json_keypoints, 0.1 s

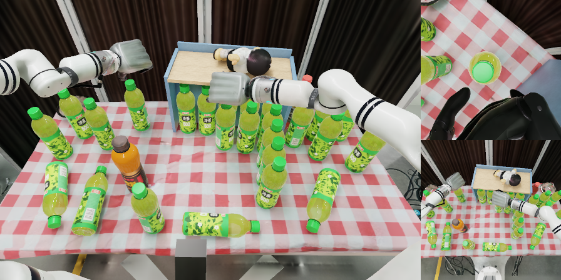R 541 -34 215, 22 -2 -97, 10 100 1, 29, tips -33 98 110, -52 121 132, -44 85 76, -55 85 59, -71 83 44. L 620 255 242, 17 15 -97, 67 -74 0, 46, tips 30 93 118, 50 129 136, 51 84 90, 60 82 69, 72 87 49. Camera -20 -15 704, 64 3 -76, 5 -100 0
{"right": {"points": [514.6, -32.4, 331.6, 539.1, -58.6, 214.5, 543.8, -9.9, 214.8], "thumb": [-33.3, 97.6, 109.9], "index": [-51.9, 121.2, 132.1], "middle": [-44.2, 85.1, 76.3], "ring": [-54.9, 85.2, 59.5], "little": [-71.4, 82.9, 43.8]}, "left": {"points": [599.5, 236.3, 359.2, 642.3, 230.4, 242.5, 598.0, 279.1, 242.4], "thumb": [30.4, 92.6, 117.9], "index": [49.7, 129.3, 135.6], "middle": [50.9, 84.4, 90.4], "ring": [59.9, 81.9, 68.6], "little": [71.7, 86.7, 49.1]}}

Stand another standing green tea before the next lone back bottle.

{"right": {"points": [514.1, -31.4, 330.9, 540.2, -43.5, 214.0, 542.1, -23.6, 214.1], "thumb": [-33.4, 97.5, 110.0], "index": [-51.9, 121.1, 132.0]}, "left": {"points": [598.5, 236.3, 358.0, 642.9, 228.1, 241.1, 594.3, 281.4, 241.2], "thumb": [30.0, 93.3, 117.0], "index": [49.7, 129.2, 135.6]}}
